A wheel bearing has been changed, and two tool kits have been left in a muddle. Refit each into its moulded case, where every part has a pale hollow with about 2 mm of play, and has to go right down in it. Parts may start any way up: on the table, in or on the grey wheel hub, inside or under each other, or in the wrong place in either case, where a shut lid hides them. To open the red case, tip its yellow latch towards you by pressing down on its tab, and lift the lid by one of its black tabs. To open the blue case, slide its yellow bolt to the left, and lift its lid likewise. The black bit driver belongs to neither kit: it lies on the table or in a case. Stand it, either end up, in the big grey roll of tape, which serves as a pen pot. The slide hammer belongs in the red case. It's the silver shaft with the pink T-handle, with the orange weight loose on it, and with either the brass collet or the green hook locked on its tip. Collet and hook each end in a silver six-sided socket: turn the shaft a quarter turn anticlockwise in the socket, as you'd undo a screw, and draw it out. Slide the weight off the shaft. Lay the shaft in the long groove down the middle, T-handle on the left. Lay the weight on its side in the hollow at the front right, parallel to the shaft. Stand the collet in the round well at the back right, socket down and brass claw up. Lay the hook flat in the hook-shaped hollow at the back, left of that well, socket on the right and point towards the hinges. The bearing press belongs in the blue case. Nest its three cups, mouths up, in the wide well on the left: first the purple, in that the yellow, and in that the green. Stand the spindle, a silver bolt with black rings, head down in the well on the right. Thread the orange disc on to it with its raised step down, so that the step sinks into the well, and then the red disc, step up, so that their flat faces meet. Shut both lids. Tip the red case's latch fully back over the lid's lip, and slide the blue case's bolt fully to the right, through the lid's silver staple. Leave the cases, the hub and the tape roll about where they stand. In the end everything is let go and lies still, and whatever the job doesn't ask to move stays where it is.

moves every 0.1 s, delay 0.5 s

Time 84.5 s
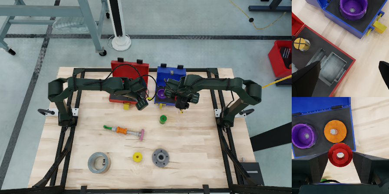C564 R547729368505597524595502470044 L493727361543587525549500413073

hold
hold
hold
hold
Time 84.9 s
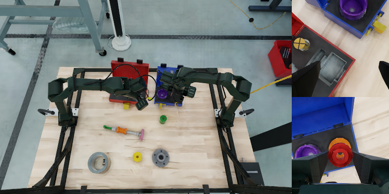C564 R546732372509597524594500466044 L493727361543587525549500413073

L500500498502501491500
L501500495505501481500
L501499493506500472500
L501497492507500467500
L500498494505500472500
L500497496504500479500
L501497498502499490500
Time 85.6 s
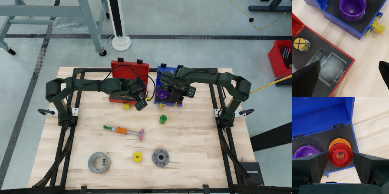C564 R546731372509597524594500466044 L494727359558577528547496412073

L500500499500499497500
hold
hold
hold
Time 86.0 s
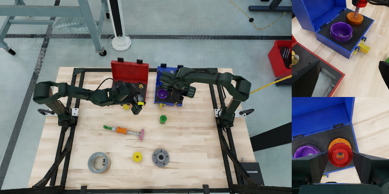C564 R546731372509597524594500466044 L494726357580551532544487411073

hold
hold
hold
hold
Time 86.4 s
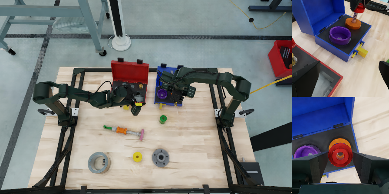C564 R546731372509597524594500466044 L494726357580550533545486412073

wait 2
R500503500
R499505501
R500506500
R500506500
R500509500
R500513500
R500515500
R500515500
R500515499
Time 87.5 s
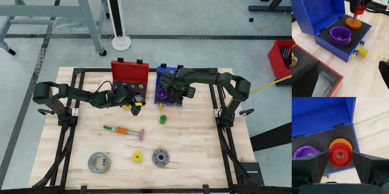C564 R546734373509597524594500466044 L494726357580550533545486412073

R500515500
R501510500
R500504500
hold
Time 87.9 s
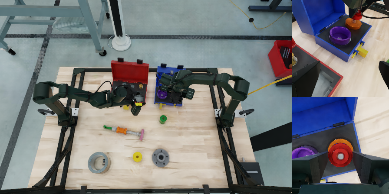C564 R546738373509597524594500466044 L494726357580550533545486412073

hold
R500499500501501501514 L499503485492503504500
R500499500501501501513 L498504472484504507500
R501500499500500500511 L497507451473504513500
